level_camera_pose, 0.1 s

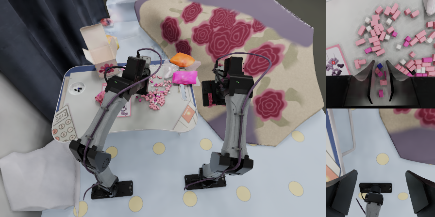R 215 675 410, -5 89 45, 100 2 6, 87. L -102 683 501, 17 71 69, 97 1 -24, 19. Camera 702, -1 87 50, 100 2 0
R554669352495589545600502506087 L475671375517571569597501476019

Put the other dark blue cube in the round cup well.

L474671376516570569597501476005
